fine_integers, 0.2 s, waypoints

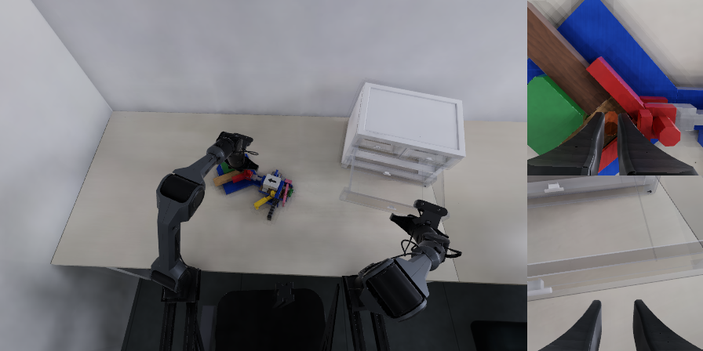R 202 -457 129, 59 -25 -77, -40 -92 0, 21. L 414 132 67, 14 -4 -99, -34 -94 -1, 9. Camera -93 13 992, 46 2 -89, 3 -100 -1
20183,-45711,12871,27722,-5736,10013,2122,41400,13224,6651,30680,-5437,2225,863

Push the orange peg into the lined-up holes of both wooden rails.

20183,-45713,12872,27719,-5739,10015,2232,41413,13305,6087,30666,-5427,2239,2212
